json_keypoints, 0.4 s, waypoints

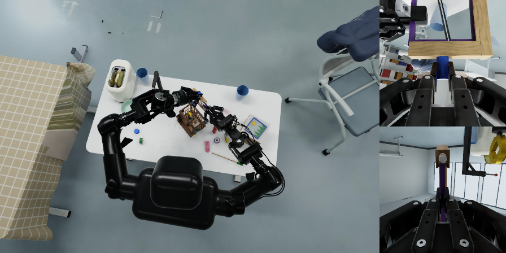R 476 -80 259, 69 70 -19, -71 70 -2, 7. L 507 -40 336, 51 -65 -56, 69 70 -19, 17. Camera 10 -71 1444, 28 5 -96, 14 -99 -1
{"right": {"points": [392.6, -164.0, 281.6, 485.2, -89.6, 259.7, 466.1, -70.8, 259.1]}, "left": {"points": [446.0, 38.5, 403.2, 519.5, -27.3, 332.5, 494.2, -52.8, 339.3]}}

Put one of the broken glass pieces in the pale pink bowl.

{"right": {"points": [351.7, -204.8, 291.8, 441.9, -128.0, 269.9, 427.6, -114.0, 269.4]}, "left": {"points": [445.7, 38.4, 403.0, 514.6, -32.0, 333.5, 498.6, -48.0, 337.7]}}
